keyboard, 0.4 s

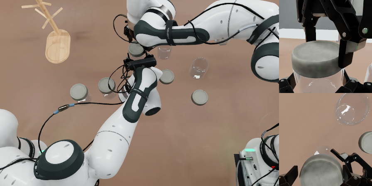R -21 891 578, -2 100 -1, 77 1 -64, 89. L -28 936 575, -19 25 95, 98 0 20, 85. Camera 1042, -1 93 36, 100 1 0

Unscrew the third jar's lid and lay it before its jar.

R> s1 L> f1 x40
